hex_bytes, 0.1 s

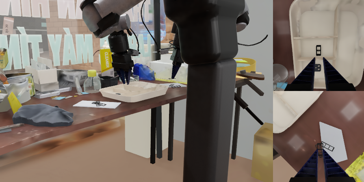R 195 225 1404, -29 96 -3, -10 0 100, 15. L -49 227 1249, 20 96 19, 74 -2 -67, 23. Camera 285, 0 21 98, 100 0 0

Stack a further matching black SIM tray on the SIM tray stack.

8A17B77FA82180A783E8377582C7A882380A777C70
